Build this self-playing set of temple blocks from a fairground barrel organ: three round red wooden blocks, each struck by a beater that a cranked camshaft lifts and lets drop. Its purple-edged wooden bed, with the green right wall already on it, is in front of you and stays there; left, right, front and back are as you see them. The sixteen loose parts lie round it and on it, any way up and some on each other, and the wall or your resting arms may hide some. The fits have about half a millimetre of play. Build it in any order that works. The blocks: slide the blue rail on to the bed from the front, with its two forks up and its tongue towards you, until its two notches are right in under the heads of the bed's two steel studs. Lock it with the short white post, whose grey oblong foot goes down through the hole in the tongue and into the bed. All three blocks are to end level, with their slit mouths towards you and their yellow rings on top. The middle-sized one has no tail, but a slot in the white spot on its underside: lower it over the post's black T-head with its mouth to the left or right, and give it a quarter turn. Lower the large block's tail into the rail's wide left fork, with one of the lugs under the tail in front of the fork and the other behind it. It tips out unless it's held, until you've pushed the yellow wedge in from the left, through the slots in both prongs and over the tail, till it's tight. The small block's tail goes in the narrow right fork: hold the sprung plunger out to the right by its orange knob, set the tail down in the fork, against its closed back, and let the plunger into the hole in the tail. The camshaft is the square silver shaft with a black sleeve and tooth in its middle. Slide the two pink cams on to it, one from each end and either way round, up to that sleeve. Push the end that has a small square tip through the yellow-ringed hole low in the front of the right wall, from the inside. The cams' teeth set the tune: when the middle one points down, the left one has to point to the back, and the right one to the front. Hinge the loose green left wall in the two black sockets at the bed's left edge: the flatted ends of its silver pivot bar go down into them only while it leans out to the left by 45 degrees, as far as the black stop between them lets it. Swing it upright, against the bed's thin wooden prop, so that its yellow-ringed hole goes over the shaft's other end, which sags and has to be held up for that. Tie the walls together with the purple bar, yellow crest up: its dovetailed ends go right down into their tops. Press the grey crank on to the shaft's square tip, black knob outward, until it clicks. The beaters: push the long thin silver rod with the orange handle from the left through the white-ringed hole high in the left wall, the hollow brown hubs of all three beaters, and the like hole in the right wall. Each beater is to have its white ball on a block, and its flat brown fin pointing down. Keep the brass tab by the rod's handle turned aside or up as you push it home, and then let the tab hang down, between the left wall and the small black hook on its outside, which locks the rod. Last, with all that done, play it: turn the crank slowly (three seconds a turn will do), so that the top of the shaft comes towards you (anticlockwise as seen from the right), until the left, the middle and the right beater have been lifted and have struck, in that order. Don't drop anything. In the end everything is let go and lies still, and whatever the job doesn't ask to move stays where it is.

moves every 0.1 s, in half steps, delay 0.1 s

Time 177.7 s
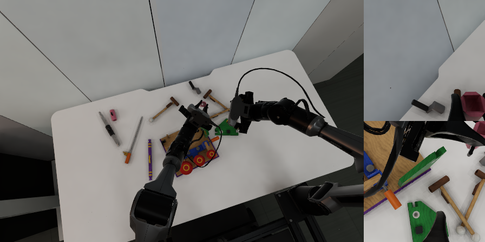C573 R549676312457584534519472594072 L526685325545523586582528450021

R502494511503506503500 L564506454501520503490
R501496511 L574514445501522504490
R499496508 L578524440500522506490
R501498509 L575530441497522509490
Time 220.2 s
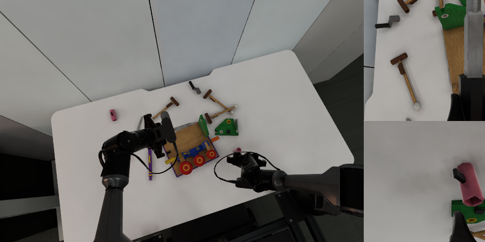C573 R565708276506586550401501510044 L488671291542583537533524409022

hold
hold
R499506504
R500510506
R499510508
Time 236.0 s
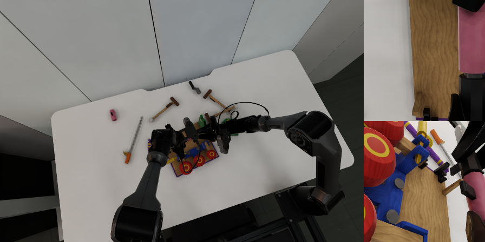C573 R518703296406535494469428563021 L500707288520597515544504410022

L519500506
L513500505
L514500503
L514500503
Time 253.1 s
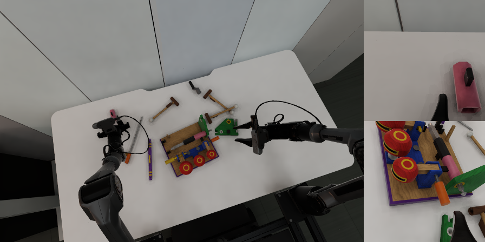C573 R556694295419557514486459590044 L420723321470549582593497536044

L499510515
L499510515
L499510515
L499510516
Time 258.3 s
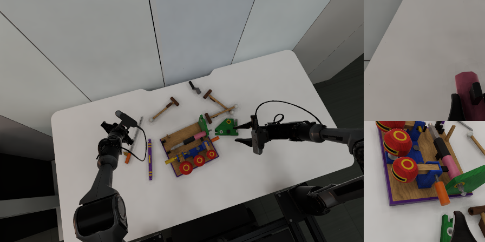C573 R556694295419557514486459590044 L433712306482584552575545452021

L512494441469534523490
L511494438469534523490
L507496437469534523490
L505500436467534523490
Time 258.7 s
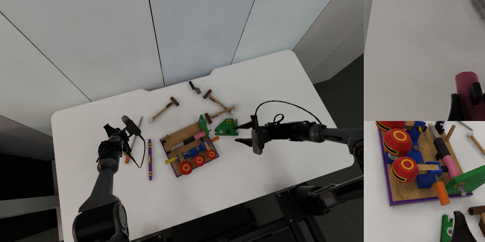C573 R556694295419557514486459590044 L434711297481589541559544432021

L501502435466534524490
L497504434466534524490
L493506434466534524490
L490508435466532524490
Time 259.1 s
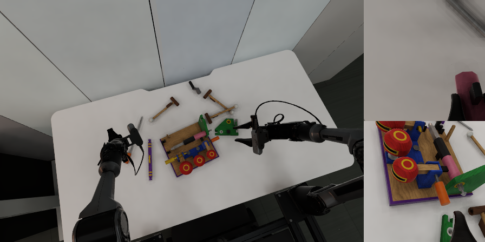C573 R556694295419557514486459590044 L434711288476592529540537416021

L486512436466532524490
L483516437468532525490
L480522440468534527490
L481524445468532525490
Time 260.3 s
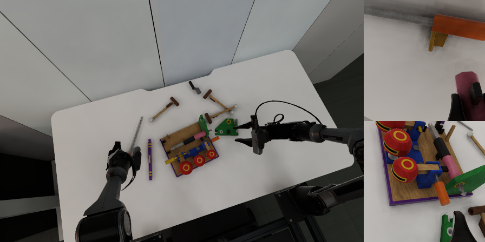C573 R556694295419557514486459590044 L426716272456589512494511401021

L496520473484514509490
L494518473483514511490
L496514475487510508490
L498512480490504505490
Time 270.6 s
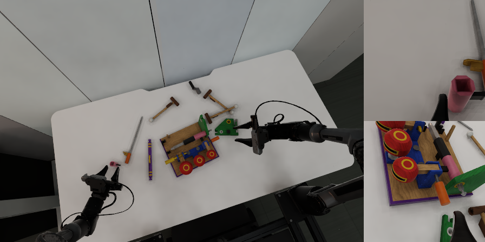C573 R556694295419557514486459590044 L428718264515550585599496485044

L495506521502500505500
L495504521502500505500
L494500517502502505500
L492498512502502505500
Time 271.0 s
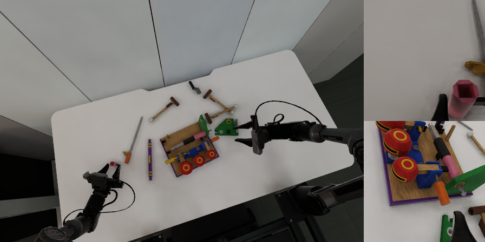C573 R556694295419557514486459590044 L428720266514550585599496485044

L492498510
L495498509
L496498507
L496496507
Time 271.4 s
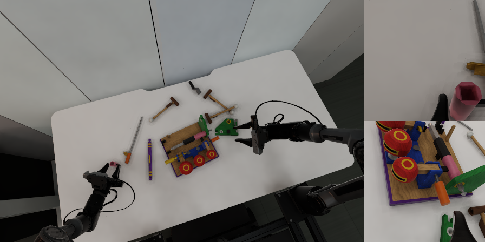C573 R556694295419557514486459590044 L428720267514550585599497485044

L496498505
L497498503
L497498503
hold
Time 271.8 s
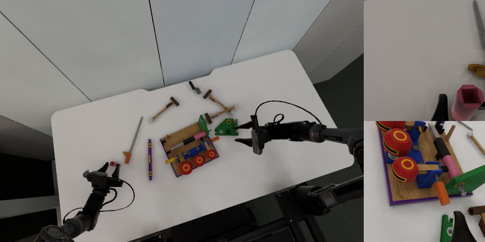C573 R556694295419557514486459590044 L428719267514550586599499484044

L497500501500498500460
L498500499500498500460
L500500500500500500471
L503500499500500500480
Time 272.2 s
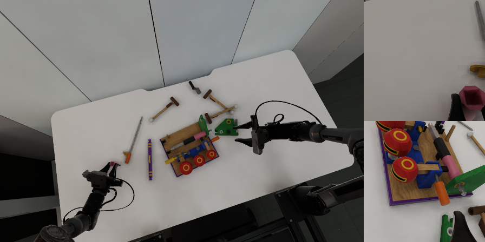C573 R556694295419557514486459590044 L427719268514549586599499485021

L503500499500500500480
L503500499500500500480
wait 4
L500488500
L500474500
L493464502497496501490
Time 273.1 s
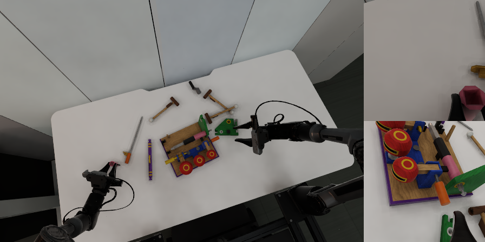C573 R556694295419557514486459590044 L427719268513549586599500485021

L486460504494494500490
L466478505485484501490
L447496505478474501490
L430506506474464502490
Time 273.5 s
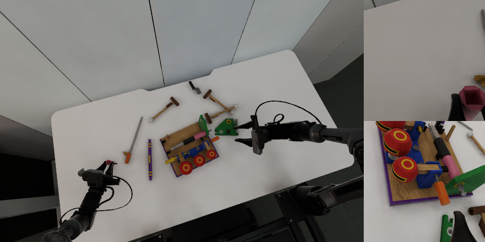C573 R556694295419557514486459590044 L425713268509552585600499490021

L417506508474458502490
L416500505477454499490
L418494504478452497490
L426488500480452495490
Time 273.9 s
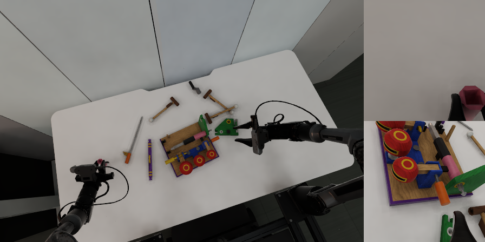C573 R556694295419557514486459590044 L414715269492564577599499511021

L433484498483450494490
L441482495486450491490
L447478495487450489490
L456474493488450485490
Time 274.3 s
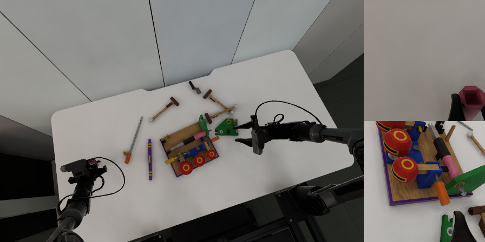C573 R556694295419557514486459590044 L405714269476572565593498536021

L465472492490450486490
L475472492493450483490
L484472490494452481490
L494472492495452477490
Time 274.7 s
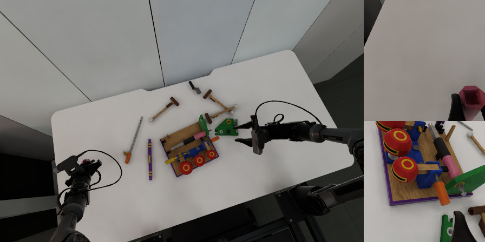C573 R556694295419557514486459590044 L401711268467578553580494559021

L503472492495454477490
L515472494496454473490
L523474495497456472490
L537478498498458470490
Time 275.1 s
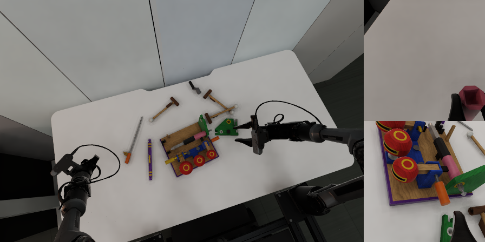C573 R556694295419557514486459590044 L403708266466584542562487578021

L544480500498462468490
L554480503499462466490
L560482504500462464490
L570484507498464461490
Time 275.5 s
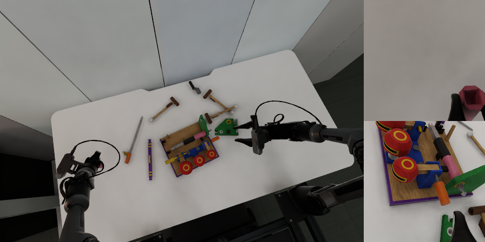C573 R556694295419557514486459590044 L412707267473590534542479589021

L575486509498466461490
L583488511497470459490
L587488513497472459490
L560488510497480472490
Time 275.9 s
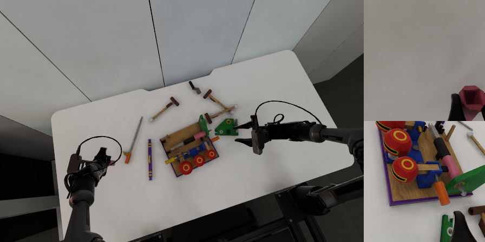C573 R556694295419557514486459590044 L425706268488595528520474595021

L562490511497482472490
L569492513498482470490
L561492512499484472490
L568498512498484470490
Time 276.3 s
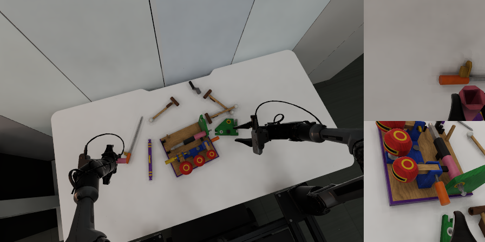C573 R556694295419557514486459590044 L436706270501596526506474596021

L573502514495484466490
L566504512495486471490
L571510514494486468490
L576516513493484466490
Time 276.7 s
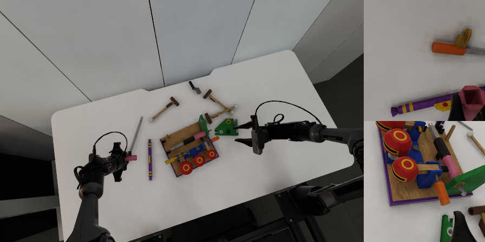C573 R556694295419557514486459590044 L447706272513596526494475597021

L568516512493486470490
L571520514491484470490
L574526512490482467490
L566524510491484470490
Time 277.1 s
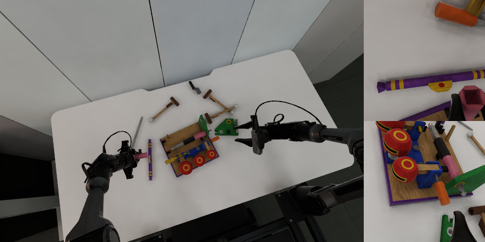C573 R556694295419557514486459590044 L457710275525593525482479596021

L564524509491482470490
L563524509489482471490
L562524504488484473490
L546516501490488480490
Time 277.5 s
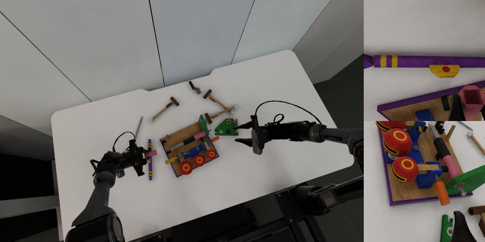C573 R556694295419557514486459590044 L467714277536590525470486594021

L538512500491490482490
L534512499493490485490
L535514497493492485490
L531512496492492487490
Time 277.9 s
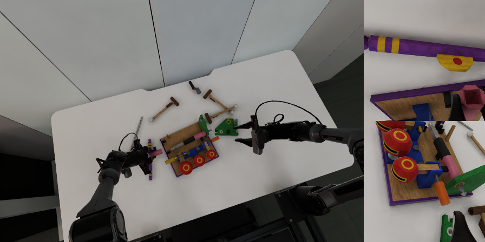C573 R556694295419557514486459590044 L472717278541588524463492592021

L526510498494494487490
L523508500493494489490
L522508499495494490490
L524506498495494490490
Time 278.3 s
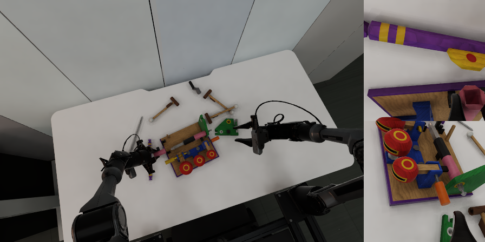C573 R556694295419557514486459590044 L476719278544586524459496591021

L520504498495496490490
L514502496496498492490
L510500497
L508498496
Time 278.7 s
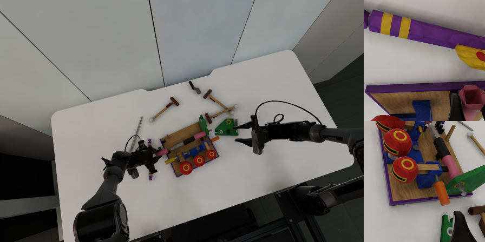C573 R556694295419557514486459590044 L477720278546586524456498590021

L508498496
L508498496
L508498496
L505498498
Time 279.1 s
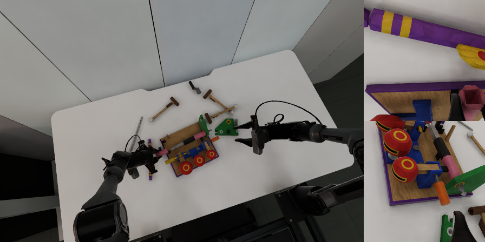C573 R556694295419557514486459590044 L478720278547585524456499590021

hold
hold
hold
hold
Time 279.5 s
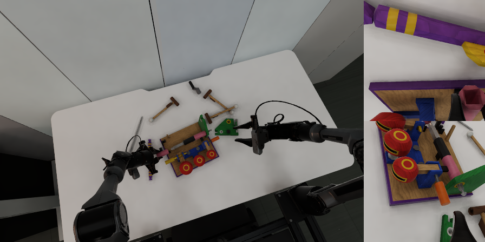C573 R556694295419557514486459590044 L479719278548585523457500590021

hold
L501500503
L505498504
L507498504
L509498505499500502490
L510498508
L510498508
L510498508
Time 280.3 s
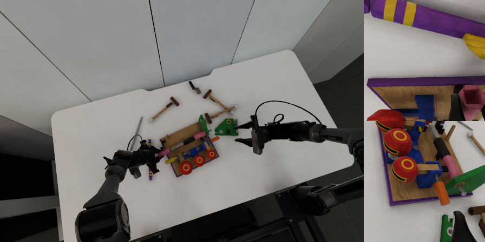C573 R556694295419557514486459590044 L480719278548585523456501590021

L511500506
L510498508
L510498508
L508492507
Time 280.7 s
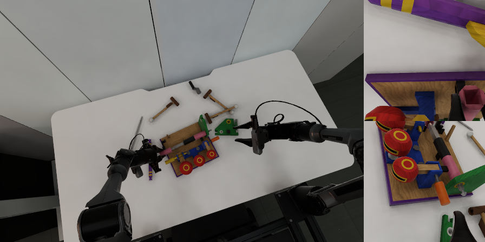C573 R556694295419557514486459590044 L482719279548585522457501590021

L508488507
L506488506
L508488509
L509488510
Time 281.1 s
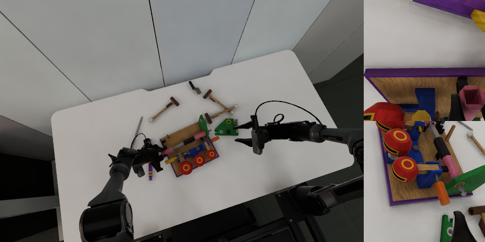C573 R556694295419557514486459590044 L484718280548585522456502590021

L511490512
L513490513
L513490513
L511492512
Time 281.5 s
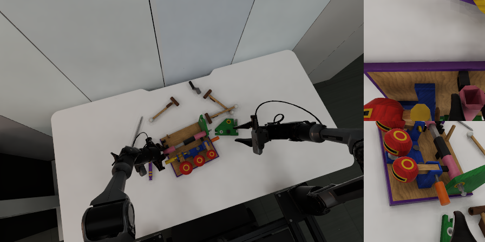C573 R556694295419557514486459590044 L486718281549585521456502590021

L511494512
L510496514
L510496514
L513498513
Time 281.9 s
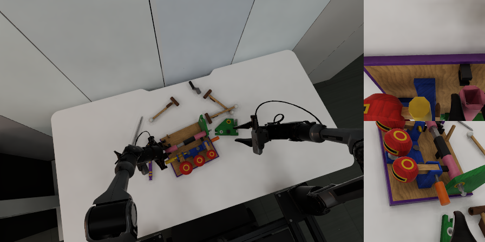C573 R556694295419557514486459590044 L488717282548585521457502590021

L513500513
L511502510502500501490
L513502513
L514500513
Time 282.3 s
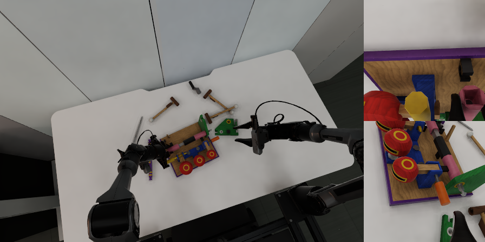C573 R556694295419557514486459590044 L491717283548585521457502590021

L514500513504498499490
L515500511
L515500511
L514502509
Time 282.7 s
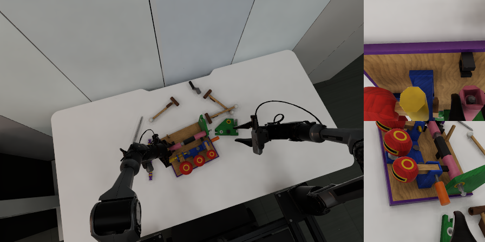C573 R556694295419557514486459590044 L493717284549584522456502590021

L513502511
L514500513504500501490
L514500513
L517500512
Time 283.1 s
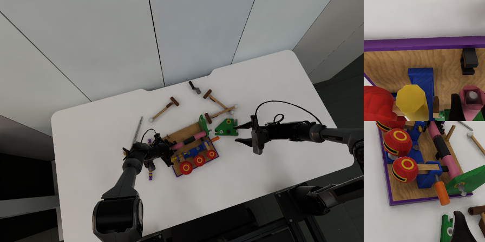C573 R556694295419557514486459590044 L495718285549584523456501590021

L513500511
L509500510
L508498507
L508498507
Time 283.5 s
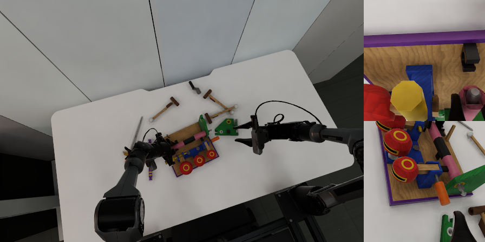C573 R556694295419557514486459590044 L496718286549584523457501590021

L508498507
L508498507
L508498507
L500500500500500500490
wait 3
L502500501500500500516
L500500500500500500516
L500500500500500500513
hold
hold
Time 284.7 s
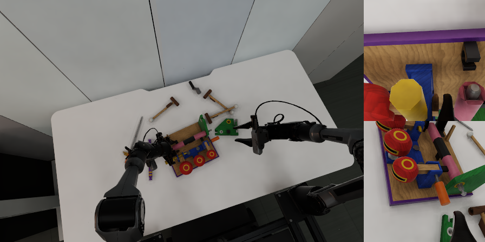C573 R556694295419557514486459590044 L496718286549584523457501590036

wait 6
R501504522506506496540 L492490497
R503508541512512489540 L485480493
R506514570518518483540 L477464488
R508516589522524478522 L470450483
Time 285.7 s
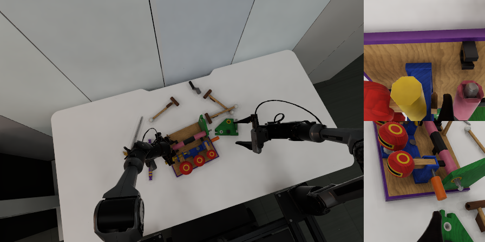C573 R556695298422560518488457589085 L495716286550584523456501590036

R506512570516518484509 L478460484
R510518569513520481500 L488478485
R512520576514524477500 L498492489
R510516563511520480500 L501498490
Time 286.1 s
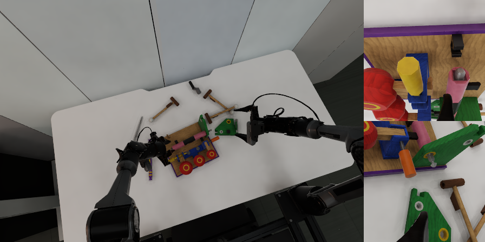C573 R558697310431565533492449585100 L492711285550583524455501589036

R514516564510522478500 L500498494
R519518570508524475500 L500496494
R525522574507530468500 L500496494
R529524571503532465500 L501498496
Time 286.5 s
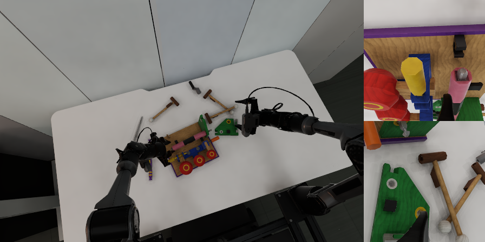C573 R561699320445570545495444583100 L492711284549584523456501590036

R529526558495532465500
R527528545491530465500
R523530527481528468500
R517534512477526469500
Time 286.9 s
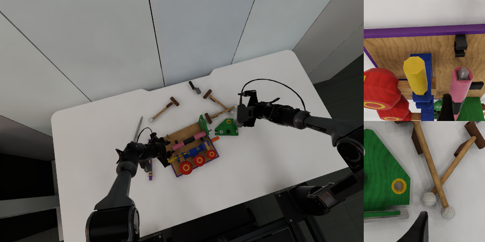C573 R566703330468580551497445584100 L492711284549584523456501590036

R506538489467520472500
R498540476462518474500
R488540460459514478500
R481542449456510481500
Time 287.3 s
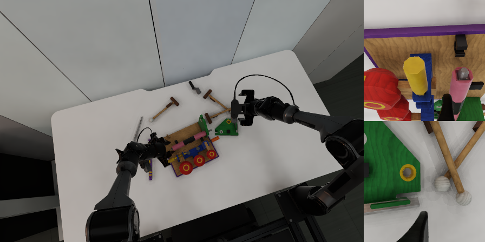C573 R568708329487591540500459591100 L492711284549584523456501590036

R477542444456508485500
R476540445460504488500
R477534450467502491500
R478526459473502493500
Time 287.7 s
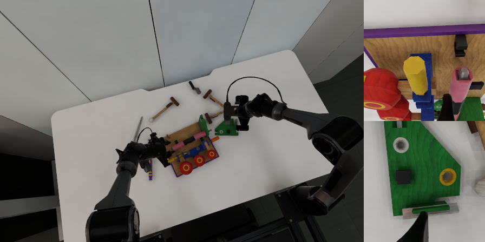C573 R565714321496598520502480598100 L492711284549584523456501590036

R482520466479500495500
R484516471482500496500
R486514474484500497500
R487514477486500497500
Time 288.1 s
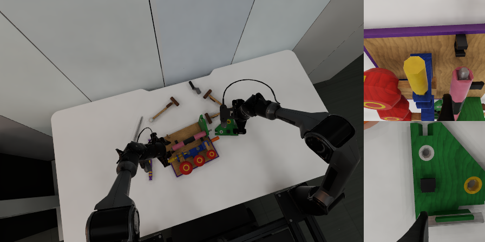C573 R563716317499599510502490599100 L492711284549584523456501590036

R486512478486500497500
R486512478486498497500
R487512481486498497500
R490508486490498499500
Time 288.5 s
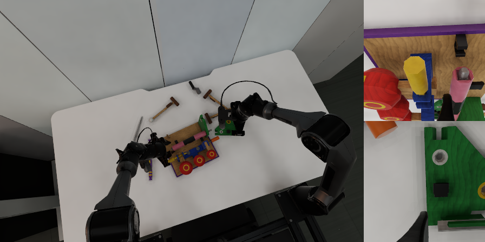C573 R562718314500600504502496600100 L492711284549584523456501590036

R491506489494500500500
R492504491
R494504494
R494504494
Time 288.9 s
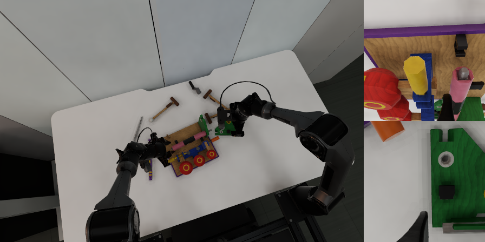C573 R561718313500600502502498600100 L492711284549584523456501590036

R494504494
R495504496
R497502497
hold
hold
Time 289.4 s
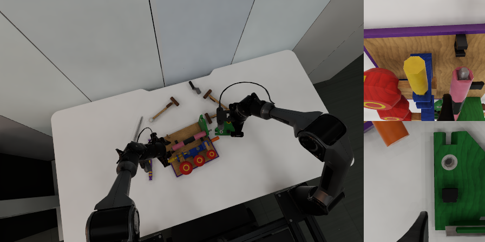C573 R560719312500600501502499600100 L492711284549584523456501590036

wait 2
R500506500
R500512500
R498514499
R498516499
R497516501500498500500
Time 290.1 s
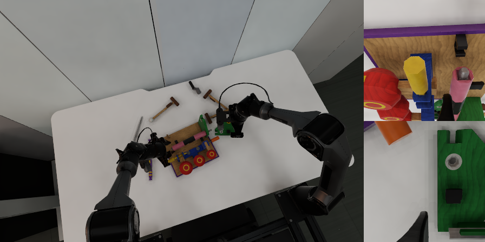C573 R561720312501600499502501600100 L492711284549584523456501590036

R497516501
R497516503
R496516505
R496516507
